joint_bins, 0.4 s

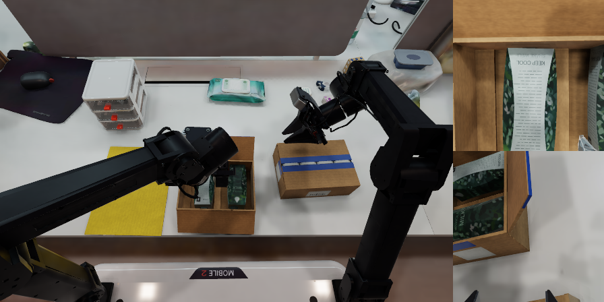R joints -1 123 109 -91 -53 -86, 373 -176 144, -17 80 -57, 93 -7 -37, 38. L joints -53 95 79 -59 -21 -49, 265 58 133, 39 1 -92, -2 -100 -2, 67. Camera 0 -4 704, 50 -1 -86, -1 -100 1

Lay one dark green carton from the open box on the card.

140 145 131 128 108 144 111 130 137 140 118 136 128 197
